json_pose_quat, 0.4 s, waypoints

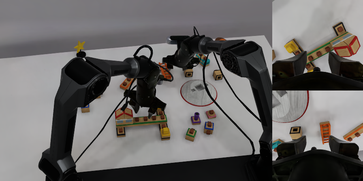R 508 -125 85, 43 7 -90, 3 100 10, 54. L 254 43 129, 9 1 -100, 51 86 6, 43. Camera -489 151 1047, 68 -7 -73, -11 -99 0
{"right": {"position": [0.508, -0.125, 0.085], "rotation": [0.221, 0.024, 0.974, 0.043], "gripper": 0.054}, "left": {"position": [0.254, 0.043, 0.129], "rotation": [0.043, 0.264, 0.963, 0.018], "gripper": 0.043}}

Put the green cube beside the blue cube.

{"right": {"position": [0.555, -0.090, 0.052], "rotation": [0.264, -0.046, 0.963, 0.018], "gripper": 0.053}, "left": {"position": [0.269, 0.147, 0.148], "rotation": [0.001, 0.271, 0.962, 0.045], "gripper": 0.044}}
